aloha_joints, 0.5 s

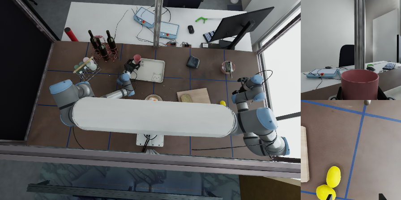R joints 85 -106 107 -92 132 -7, 362 -799 194, -10 -4 -99, 20 -98 2, 88. L joints -35 -131 -63 -11 59 153, 734 187 109, 86 -50 0, -50 -86 0, 72. Camera -143 13 1584, 28 1 -96, 5 -100 1
[-0.619, -2.291, -1.106, -0.190, 1.024, 2.674, 0.82, 1.476, -1.850, 1.876, -1.604, 2.297, -0.121, 1.00]

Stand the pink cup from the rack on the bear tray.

[-0.600, -2.322, -0.996, -0.275, 1.008, 2.682, 0.37, 1.476, -1.850, 1.876, -1.604, 2.297, -0.121, 1.00]
